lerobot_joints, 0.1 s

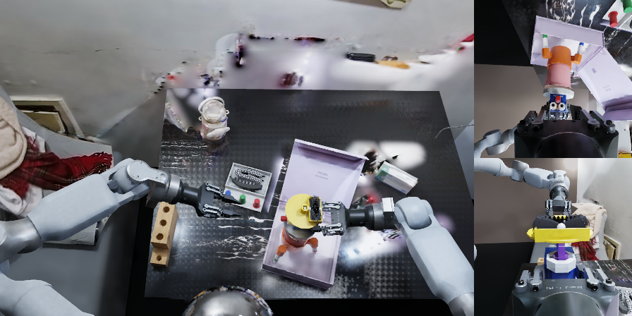R joints -36 21 -19 87 59 14 -74, 393 -192 247, 2 98 -21, 100 -2 0, 48. L joints -16 -29 73 -104 112 -5 -44, 402 -9 284, -6 -90 -43, 100 -3 -8, 34. Camera -31 -5 1344, 49 0 -87, 3 -100 1
{"right_j1.pos": -36.3, "right_j2.pos": 21.4, "right_j3.pos": -18.7, "right_j4.pos": 86.8, "right_j5.pos": 58.6, "right_j6.pos": 14.0, "right_j7.pos": -73.6, "right_grip.pos": 47, "left_j1.pos": -16.3, "left_j2.pos": -28.6, "left_j3.pos": 72.7, "left_j4.pos": -104.3, "left_j5.pos": 111.7, "left_j6.pos": -5.4, "left_j7.pos": -43.6, "left_grip.pos": 34}

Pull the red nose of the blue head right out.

{"right_j1.pos": -36.7, "right_j2.pos": 21.3, "right_j3.pos": -18.9, "right_j4.pos": 86.9, "right_j5.pos": 58.5, "right_j6.pos": 14.5, "right_j7.pos": -73.3, "right_grip.pos": 5, "left_j1.pos": -15.6, "left_j2.pos": -30.8, "left_j3.pos": 72.8, "left_j4.pos": -104.7, "left_j5.pos": 111.5, "left_j6.pos": -5.6, "left_j7.pos": -40.9, "left_grip.pos": 33}
